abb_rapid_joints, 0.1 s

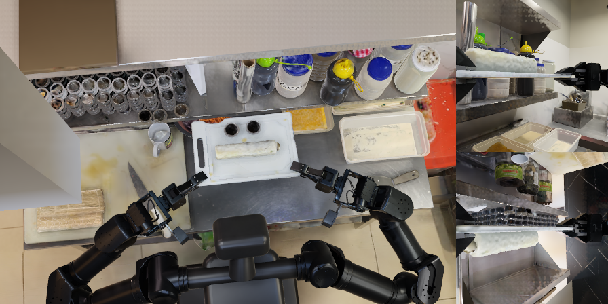R joints 51 -59 -68 -143 -13 -32 26, 287 -190 448, 49 87 -1, 3 0 100, 8. L joints 26 66 43 -161 8 -1 -26, 283 92 448, 50 -87 -1, -3 -1 -100, 8. Camera -97 50 2076, 27 -3 -96, -10 -99 0
T_ROB_R: MoveAbsJ [51.2,-59.2,-67.8,-142.8,-13.1,-32.5,26.1], vmax, fine, tool0;
T_ROB_R: g_MoveTo 7.7;
T_ROB_L: MoveAbsJ [25.9,65.9,42.7,-161.1,7.6,-0.7,-25.8], vmax, fine, tool0;
T_ROB_L: g_MoveTo 7.8;

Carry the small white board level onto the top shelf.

T_ROB_R: MoveAbsJ [46.9,-64.6,-75.7,-141.9,-23.8,-26.1,31.0], vmax, fine, tool0;
T_ROB_R: g_MoveTo 0.0;
T_ROB_L: MoveAbsJ [15.2,74.1,49.0,-158.3,21.9,5.1,-26.6], vmax, fine, tool0;
T_ROB_L: g_MoveTo 0.0;
